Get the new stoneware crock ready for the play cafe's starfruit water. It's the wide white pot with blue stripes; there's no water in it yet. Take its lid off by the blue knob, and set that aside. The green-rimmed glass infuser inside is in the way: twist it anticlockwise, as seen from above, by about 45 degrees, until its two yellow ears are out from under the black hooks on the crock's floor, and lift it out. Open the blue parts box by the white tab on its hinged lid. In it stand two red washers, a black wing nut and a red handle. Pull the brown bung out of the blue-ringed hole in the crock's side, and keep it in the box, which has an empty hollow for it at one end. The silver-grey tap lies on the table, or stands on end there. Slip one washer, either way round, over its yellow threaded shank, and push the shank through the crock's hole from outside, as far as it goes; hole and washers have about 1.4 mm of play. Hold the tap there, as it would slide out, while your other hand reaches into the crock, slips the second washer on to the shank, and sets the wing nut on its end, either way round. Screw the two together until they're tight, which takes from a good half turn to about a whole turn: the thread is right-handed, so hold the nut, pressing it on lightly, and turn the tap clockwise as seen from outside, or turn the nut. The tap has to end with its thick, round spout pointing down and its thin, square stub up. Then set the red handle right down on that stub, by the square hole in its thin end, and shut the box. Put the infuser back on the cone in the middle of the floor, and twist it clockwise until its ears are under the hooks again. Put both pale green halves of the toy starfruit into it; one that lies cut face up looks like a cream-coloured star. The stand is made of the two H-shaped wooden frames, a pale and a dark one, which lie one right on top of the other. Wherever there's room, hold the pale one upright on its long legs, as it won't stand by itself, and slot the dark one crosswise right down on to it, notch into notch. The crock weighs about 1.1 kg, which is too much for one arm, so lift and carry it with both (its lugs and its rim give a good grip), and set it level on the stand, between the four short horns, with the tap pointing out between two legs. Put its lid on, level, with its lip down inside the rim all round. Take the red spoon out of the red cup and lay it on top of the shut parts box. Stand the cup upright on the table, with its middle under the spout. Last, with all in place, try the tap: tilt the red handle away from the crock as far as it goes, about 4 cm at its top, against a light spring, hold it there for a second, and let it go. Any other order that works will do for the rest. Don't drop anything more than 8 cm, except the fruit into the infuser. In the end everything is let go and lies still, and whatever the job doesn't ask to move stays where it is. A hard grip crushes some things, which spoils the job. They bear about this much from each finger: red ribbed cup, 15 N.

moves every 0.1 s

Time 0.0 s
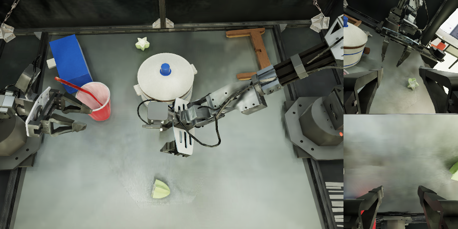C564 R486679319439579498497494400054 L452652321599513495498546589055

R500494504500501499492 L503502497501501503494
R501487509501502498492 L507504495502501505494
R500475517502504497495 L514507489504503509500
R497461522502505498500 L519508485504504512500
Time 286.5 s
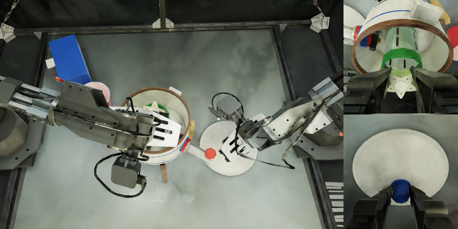C564 R536686323477593529420498440025 L488642320511590542596501473027

hold
hold
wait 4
L500499500500500499522
L500499500500500499522
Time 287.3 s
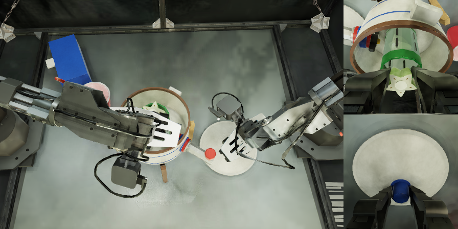C564 R536686323477593529420498440025 L488642321511590542596501473038

L500498500500500499517
L500497500
hold
hold
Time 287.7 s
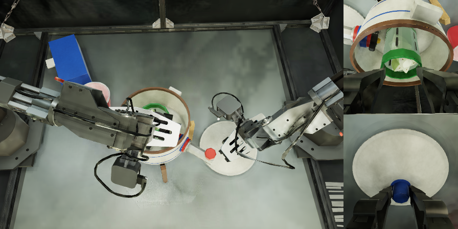C564 R536686323477593529420498440025 L488642321511590542596500474047

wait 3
L500495500
L500490501
L500483501
L501477500
L497479502500498499500
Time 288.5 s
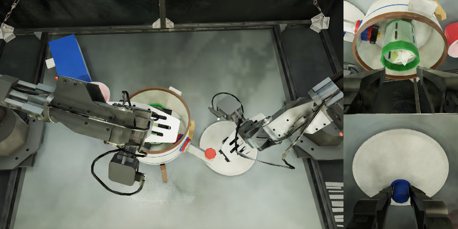C564 R536686323477593529420498440025 L487637321511590543597500475047

L492484505499495498500
L482493509499489497489
L475499514498484496489
L469506518498481497493
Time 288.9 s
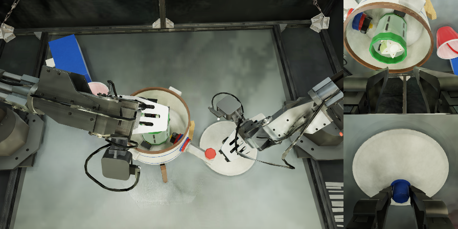C564 R536686323477593529420498440025 L480634323509590543599495489037

L467510521498479497500
L467511524499478496500
L468512523499478496500
L469512523499479496500
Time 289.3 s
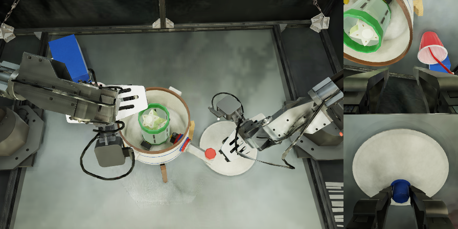C564 R536686323477593529420498440025 L467637330503590543598489516037

L469513523499478496500
L469513522499478496500
L469514522500478497500
L469515521500478497500
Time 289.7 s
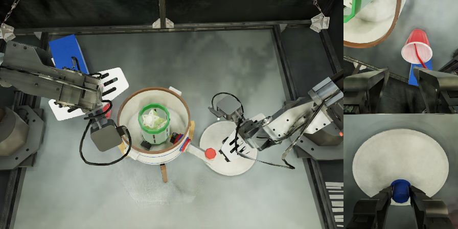C564 R536686323477593529420498440025 L455640336498590543589482542037

L469515520500478497500
L470515520501478497500
L471516520501478498500
L472515519501478498500
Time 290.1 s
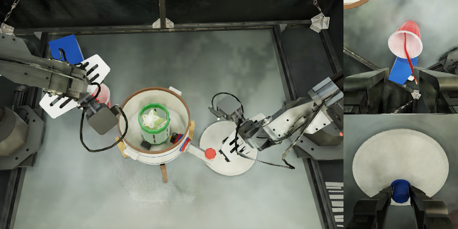C564 R536686323477593529420498440025 L443644341492590542573477564037

L472515519501477498500
L474514518502478498500
L478513516502481499500
L483512512501485500500
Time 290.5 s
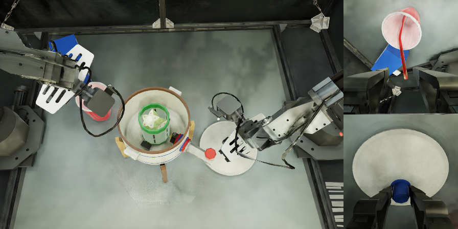C564 R536686323477593529420498440025 L434647346486590541554473580037

L486511510501488501500
L488509509501489501500
L491508508500491501500
L492507507500492501500
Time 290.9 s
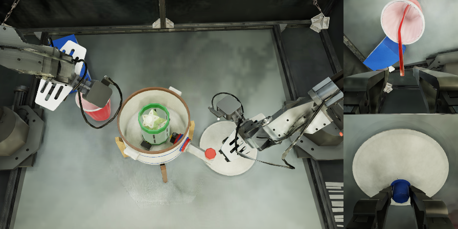C564 R536686323477593529420498440025 L429648348483590539544471585037

L493508506501493501500
L494508506501493501500
L494507506501493501500
L494507506500494501500
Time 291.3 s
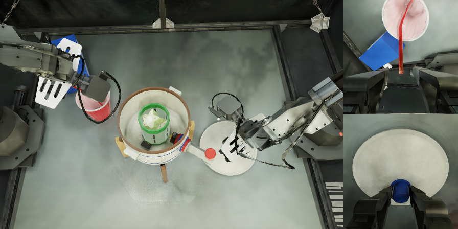C564 R536686323477593529420498440025 L427649349481590539537470588037

L497506504500496502500
L499506503500498502500
L500505502
L500505502500498503500
L500505502
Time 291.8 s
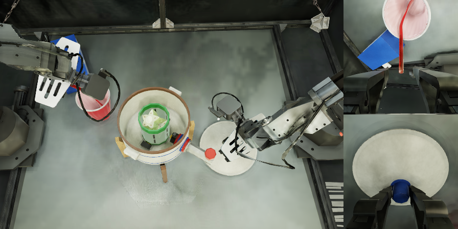C564 R536686323477593529420498440025 L426650350481590538535470589037

L500505502
L500503501
L500502500
hold
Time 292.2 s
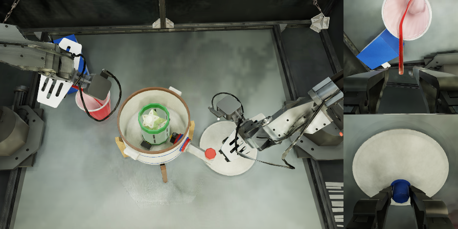C564 R536686323477593529420498440025 L426651350479590538535471589037

hold
hold
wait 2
R500495500 L500502501
R500491500 L499505502
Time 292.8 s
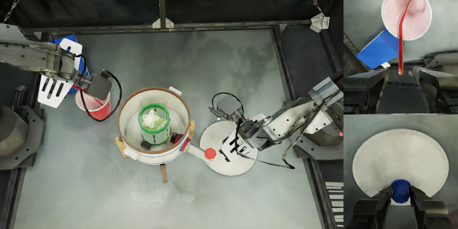C564 R536686323477593529420499440025 L426651350478590538534471589037

R499483500 L497510504500500499500
R497476499 L495515506
R495466498500498503490 L495517508
R495459497500498504490 L494518509
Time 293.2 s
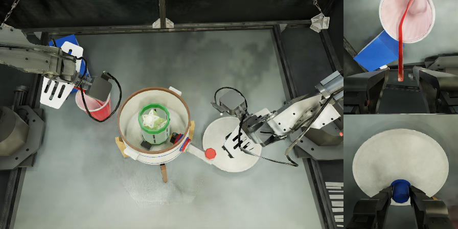C564 R537680324478593530420500440025 L425656352479590537534471589037

R495454497500497504490 L495515508
R496452496500497504490 L495513507
R496453495500497504490 L496511505
R496452495501497503490 L497508504
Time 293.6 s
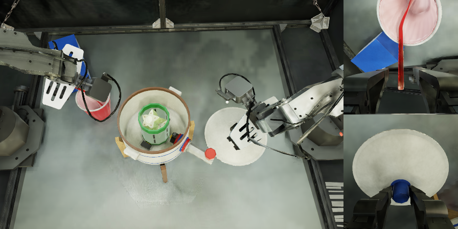C564 R538665325476592531420499439025 L424660354479590537534471589037

R496451496500497503490 L497506504
R497451497500497503490 L497505503
R496464496500497503490 L497504502
R496464496500498502490 L498502501
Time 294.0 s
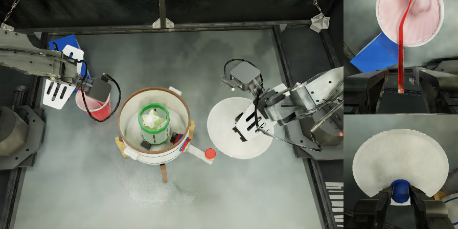C564 R538653325476592531421500438025 L424662355479590537534471589037

R496459496499498502490 L498501501
R497452497499498502490 L498501501
R497464498499498503490 L499501501
R497464499499498503490
